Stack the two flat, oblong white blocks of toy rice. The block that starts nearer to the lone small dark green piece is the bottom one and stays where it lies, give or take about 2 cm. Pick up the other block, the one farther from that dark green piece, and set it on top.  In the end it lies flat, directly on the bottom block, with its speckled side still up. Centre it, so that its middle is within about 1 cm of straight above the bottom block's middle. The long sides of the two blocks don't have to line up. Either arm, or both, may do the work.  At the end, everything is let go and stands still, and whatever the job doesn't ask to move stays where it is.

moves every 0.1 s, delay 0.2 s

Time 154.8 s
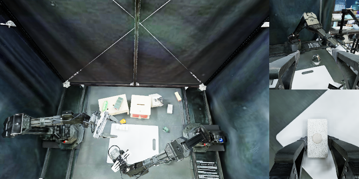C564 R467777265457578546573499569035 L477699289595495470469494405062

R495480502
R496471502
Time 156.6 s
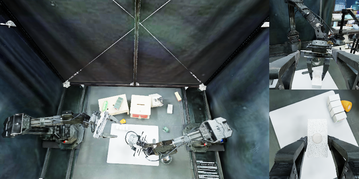C564 R495746281443578525539499592035 L477699289595495470469494405062

R521486514498494503490
R527488515499491502490
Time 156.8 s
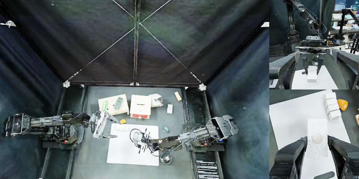C564 R500743284441578521534499594035 L477699289595495470469494405062

R531486519499490503490
R533489521498491503490
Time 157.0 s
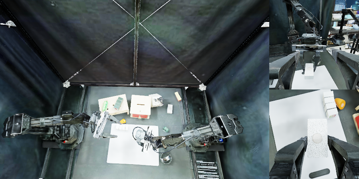C564 R505742286440578518529499596035 L477699289595495470469494405062

R533490520498490503490
R524492514498494502490
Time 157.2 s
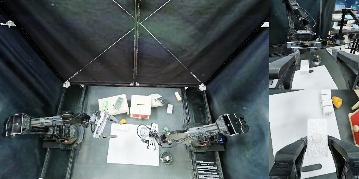C564 R512741291439578514520498598035 L477699289595495470469494405062

R523495513497495502490
R526497513498493502490
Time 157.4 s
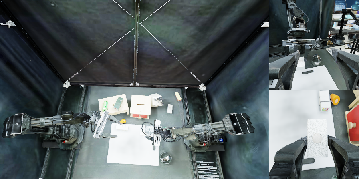C564 R517740294438578511516498599035 L477699289595495470469494405062

R527497516498492502490
R527499518497493502490
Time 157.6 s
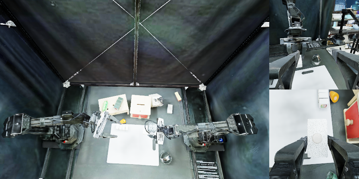C564 R521740296438578508510498599035 L477699289595495470469494405062

R527501516497494502490
R527502516496495502490
